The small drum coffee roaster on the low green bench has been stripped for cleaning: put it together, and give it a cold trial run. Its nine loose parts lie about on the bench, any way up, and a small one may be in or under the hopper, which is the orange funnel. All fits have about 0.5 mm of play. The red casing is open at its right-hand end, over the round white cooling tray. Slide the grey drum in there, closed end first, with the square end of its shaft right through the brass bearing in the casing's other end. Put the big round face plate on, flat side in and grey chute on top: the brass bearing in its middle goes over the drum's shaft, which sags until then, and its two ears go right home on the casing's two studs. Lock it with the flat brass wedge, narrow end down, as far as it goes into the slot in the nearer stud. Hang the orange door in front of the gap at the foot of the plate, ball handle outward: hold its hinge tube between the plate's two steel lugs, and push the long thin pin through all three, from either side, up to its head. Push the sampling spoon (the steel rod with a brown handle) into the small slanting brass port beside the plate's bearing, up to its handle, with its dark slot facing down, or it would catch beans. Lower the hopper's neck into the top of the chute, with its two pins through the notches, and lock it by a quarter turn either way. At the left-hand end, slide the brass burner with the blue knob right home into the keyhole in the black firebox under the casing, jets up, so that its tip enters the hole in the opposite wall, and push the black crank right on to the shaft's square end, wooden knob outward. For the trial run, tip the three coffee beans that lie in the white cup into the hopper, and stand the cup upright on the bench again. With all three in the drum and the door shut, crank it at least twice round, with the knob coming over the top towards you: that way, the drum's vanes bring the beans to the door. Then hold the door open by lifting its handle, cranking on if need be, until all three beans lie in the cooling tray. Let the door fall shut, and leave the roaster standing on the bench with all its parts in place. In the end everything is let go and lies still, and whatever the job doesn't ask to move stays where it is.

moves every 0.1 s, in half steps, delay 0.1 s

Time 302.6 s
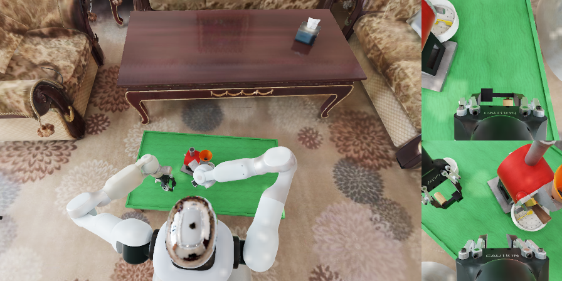C559 R488820373488596525580495560039e576704350 L450847375531594491481497402061e367757316

L502480562500506502490
L504480564500508502490
L503478570502508502490
L503478570502510502490
L503478570502510502490e532474557
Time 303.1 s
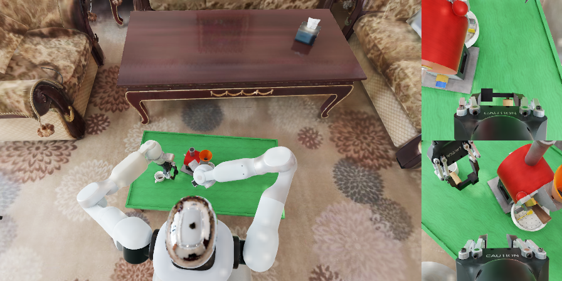C559 R488820373488596525580495560039e576704350 L452840391530595489472498404061e375757328

L505478568500508502490e532468557
L501478572502508502490
L503478570500508502490
L500480564500506502490
L500488542e521466534
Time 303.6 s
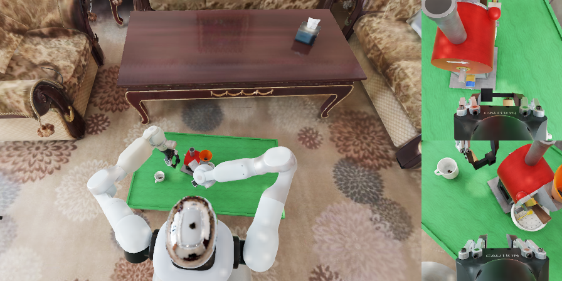C559 R488820373488596525580495560039e576704350 L454834408528595488464499407061e384753341

L497494532500502502490e515462529
L495492533500504504490
L503490534502504502490
L503492526500504500490
L500496520e514472521
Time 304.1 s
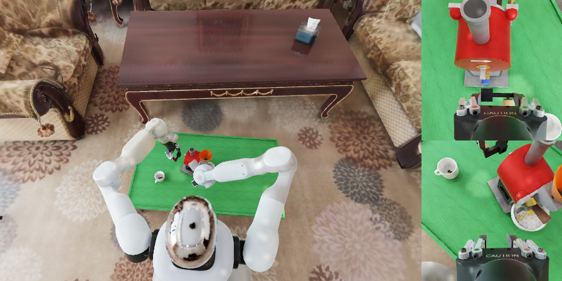C559 R488820373488596525580495560039e576704350 L456831416527595487460499408061e390747348

L505498510e506468516
L504500504
L512502497
L516500496
L516500494e501478506
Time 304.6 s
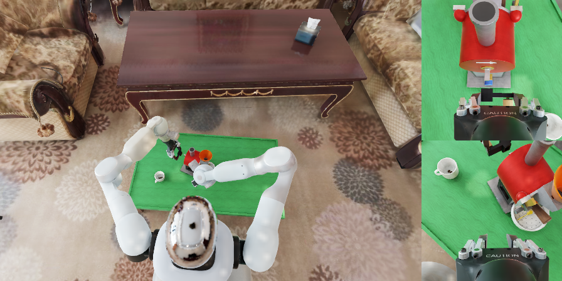C559 R488820373488596525580495560039e576704350 L457831418527595487460498408061e392743351

L510500497e499478506
hold
L496502500
L498504500
hold
hold
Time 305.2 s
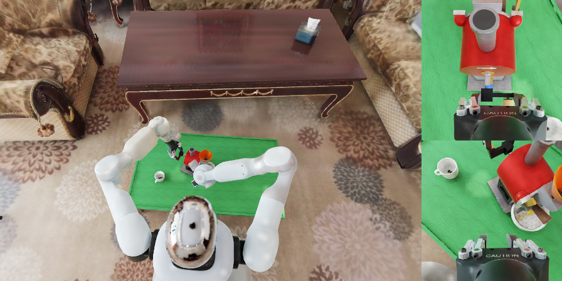C559 R488820373488596525580495560039e576704350 L459830417527595487460499408061e392741351

hold
L502502498504500496490
L504504498505500491490
L504502496503502492490
L508500497503502492490
L506498499503500494490e492488497
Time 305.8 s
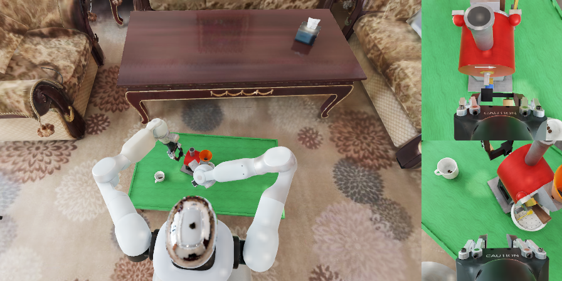C559 R488820373488596525580495560039e576704350 L459831417531594489460503408061e389741350

Le496486500
L502498500
L508498497
L510498497
L512498497
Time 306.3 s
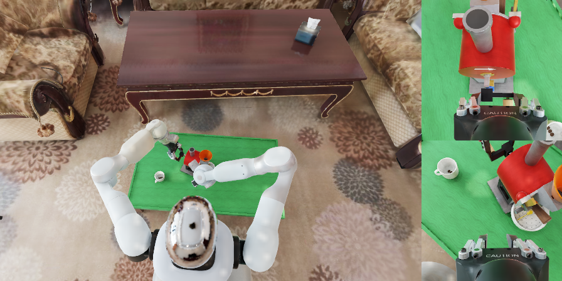C559 R488820373488596525580495560039e576704350 L460831416533594490460504408061e388740349

L508498499e505488506
L506498499e505488506
hold
L504500500
L504498500
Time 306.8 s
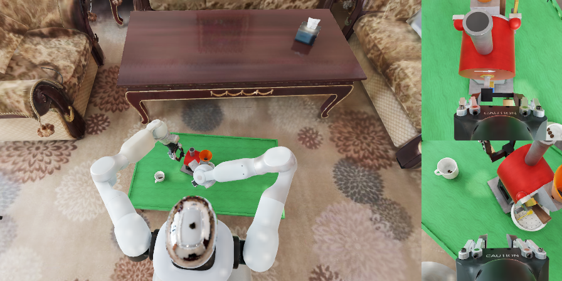C559 R488820373488596525580495560039e576704350 L461831416533594490461504408061e388739349

hold
hold
hold
hold
hold
hold
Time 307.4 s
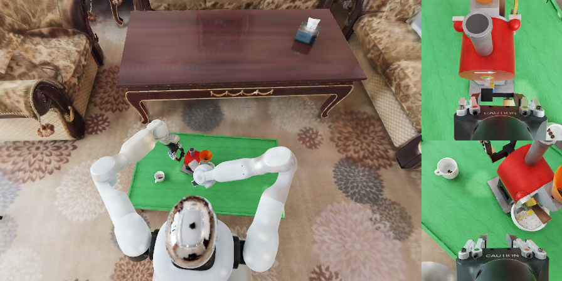C559 R488820373488596525580495560039e576704350 L461831416533594490460504408061e388738350

hold
L508500497500500502490
L514500495
L514500495500500504490
L510500495
L512500495
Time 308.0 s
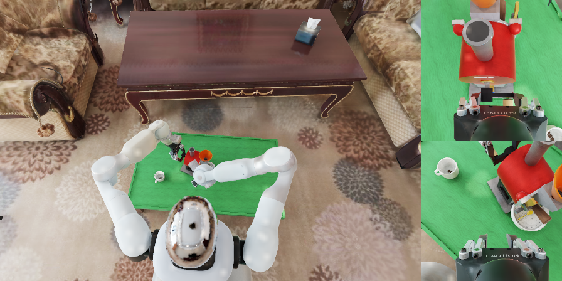C559 R488820373488596525580495560039e576704350 L463831415531594490460504408061e389738350

L510500495500500502490e505484508
L508500497e505482508
L506500497
L504500498
hold
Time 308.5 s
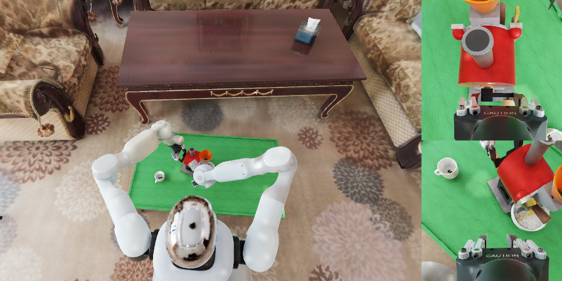C559 R488820373488596525580495560039e576704350 L465831414530595490460504408061e390736351

hold
hold
L500500500500500500519
L498502500500500500519
L498502500500500500517
L498502500500500502506
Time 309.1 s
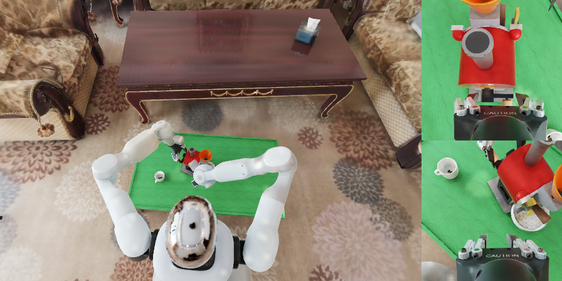C559 R488820373488596525580495560039e576704350 L466831414530595490460504408076e390736351

L492484503
L484466504
L479450506
L479446506
L484454506
